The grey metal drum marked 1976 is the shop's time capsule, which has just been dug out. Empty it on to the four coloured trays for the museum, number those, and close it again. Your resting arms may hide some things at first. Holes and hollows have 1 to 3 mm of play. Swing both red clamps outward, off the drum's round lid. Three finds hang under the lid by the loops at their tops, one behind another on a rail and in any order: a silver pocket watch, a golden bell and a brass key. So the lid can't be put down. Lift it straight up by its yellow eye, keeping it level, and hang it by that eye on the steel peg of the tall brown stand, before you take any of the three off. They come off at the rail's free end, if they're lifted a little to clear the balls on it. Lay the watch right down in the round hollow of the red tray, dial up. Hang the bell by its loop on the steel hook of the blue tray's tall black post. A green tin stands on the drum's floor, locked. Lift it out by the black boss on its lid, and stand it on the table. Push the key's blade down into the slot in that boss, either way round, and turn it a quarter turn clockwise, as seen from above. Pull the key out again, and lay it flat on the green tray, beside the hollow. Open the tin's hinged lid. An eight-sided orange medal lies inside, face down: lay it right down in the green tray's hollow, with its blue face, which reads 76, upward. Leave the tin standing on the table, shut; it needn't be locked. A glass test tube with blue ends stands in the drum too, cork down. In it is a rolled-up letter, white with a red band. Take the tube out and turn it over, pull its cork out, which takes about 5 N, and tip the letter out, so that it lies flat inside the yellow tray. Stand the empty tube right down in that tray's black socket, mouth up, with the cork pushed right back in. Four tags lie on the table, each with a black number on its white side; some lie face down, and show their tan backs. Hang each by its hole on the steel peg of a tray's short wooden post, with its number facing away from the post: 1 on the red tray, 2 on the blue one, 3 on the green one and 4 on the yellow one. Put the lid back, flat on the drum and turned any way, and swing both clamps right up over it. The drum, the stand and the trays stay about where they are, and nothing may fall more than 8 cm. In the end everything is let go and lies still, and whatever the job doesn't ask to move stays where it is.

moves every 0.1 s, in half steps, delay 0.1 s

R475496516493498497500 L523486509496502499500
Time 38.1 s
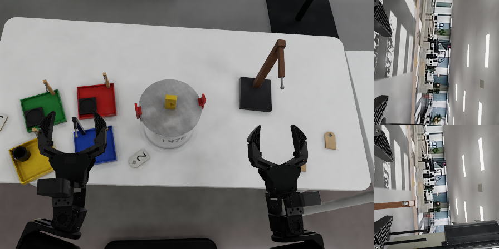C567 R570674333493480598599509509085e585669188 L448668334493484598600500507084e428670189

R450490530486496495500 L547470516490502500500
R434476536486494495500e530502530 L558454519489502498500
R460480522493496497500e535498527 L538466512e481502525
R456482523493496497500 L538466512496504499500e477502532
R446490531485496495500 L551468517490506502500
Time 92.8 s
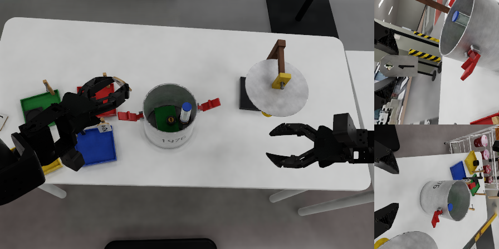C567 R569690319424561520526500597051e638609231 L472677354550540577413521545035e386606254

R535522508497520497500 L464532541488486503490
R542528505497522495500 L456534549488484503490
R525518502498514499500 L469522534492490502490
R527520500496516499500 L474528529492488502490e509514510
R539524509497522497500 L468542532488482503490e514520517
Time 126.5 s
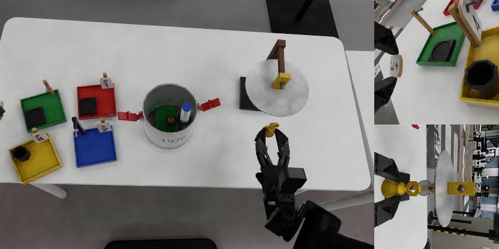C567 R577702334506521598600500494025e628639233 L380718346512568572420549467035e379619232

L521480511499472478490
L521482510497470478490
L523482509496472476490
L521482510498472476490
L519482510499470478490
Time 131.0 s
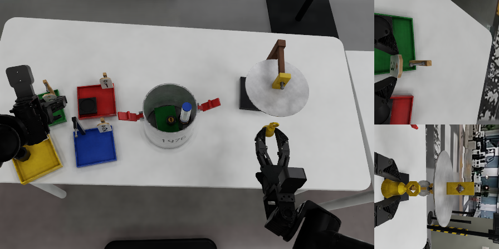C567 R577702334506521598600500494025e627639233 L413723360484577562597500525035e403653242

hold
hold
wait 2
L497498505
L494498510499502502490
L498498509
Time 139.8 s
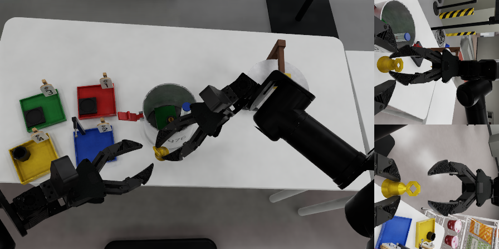C567 R499686309427550454447500585024e599637273 L493676305580529552554501416045e382636211

L515510511
L512508507498502500500
L507504504
L508504506
L508508506
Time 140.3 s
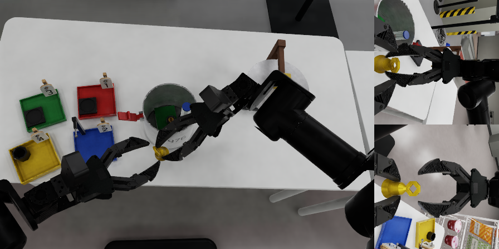C567 R499686309427550454447500585024e599637273 L497678307581530551553501415045e385642213

L510508506
L510508506
L505504505498500500460
L500502502498500500460
L500500500500500500462
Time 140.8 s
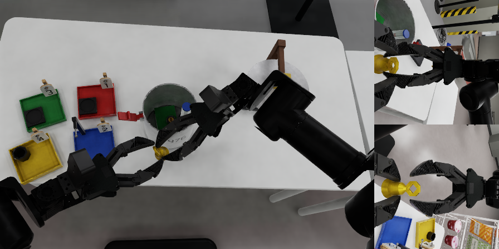C567 R499686309427550454447500585024e599637273 L498679309581530551553501415031e387645214

L500500500500500500476
L500500500500500500476
L500500500500500500476
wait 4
R500498500502500500517
R500498502502500500517
R500500502500500500515
R500500502500500500508
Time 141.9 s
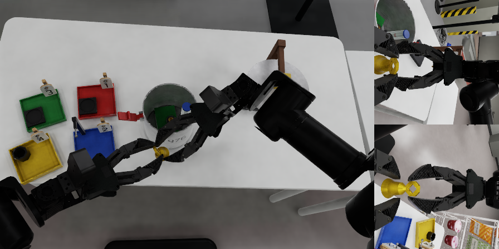C567 R499686309427550454447500585035e600636273 L498679309580530551553501415025e387645214

R519486512
R536474522
R545468535 L476512504496484501490
R545468533 L452526507492470502490
R525480521 L444532505491466504490
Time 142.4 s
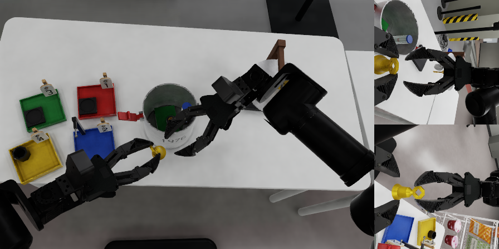C567 R506682313427550453446500584040e601634273 L495681310576532557560499420025e387644212

R509492510 L444530505491466504490
L444530505490466502490
L444530505490466502490
L444530505493466504490
L444528507493464504490
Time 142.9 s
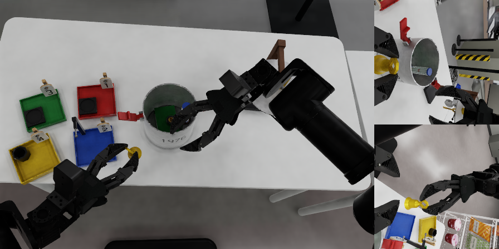C567 R508680315427550454447500585040e602633273 L479690312553540575583496444025e386642205

L444530507490464502490
L446530506490466502490
L444530507493466504490
L442530507493464504490
L442532505490464502490
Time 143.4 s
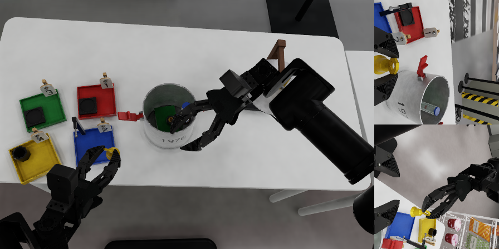C567 R508680315427550454447500585040e602633273 L464698314524547585597496474025e390647199

L442532507490466502490
L440532508491466504490
L439530510491464504490
L445526511493466504490
L454522513495472503490
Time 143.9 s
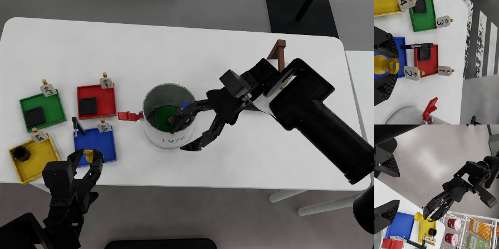C567 R508680315427550454447500585040e602633273 L449706315495555583600498507025e398655196

L463520511496478501490
L475510516498488500490
L485504522
L487498524500496502490e511512512
L490500519e512512509
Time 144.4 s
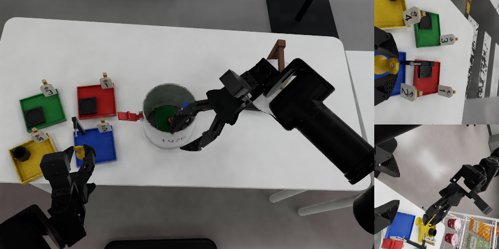C567 R508680315427550454447500585040e602633273 L443710319484558580598500520025e403660198

Re503490503 L490498517
Re503490503 L490498517
L492500518
L491500516500498500490
L494498510
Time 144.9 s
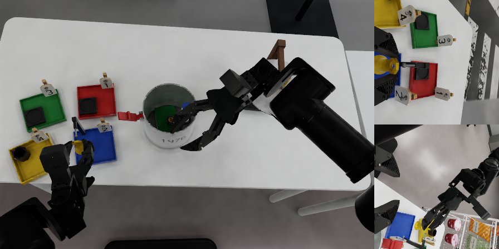C567 R508679315427550454447500585040e602632274 L441710322483558580598500521025e405661200

L495498505
L497500503
hold
hold
hold
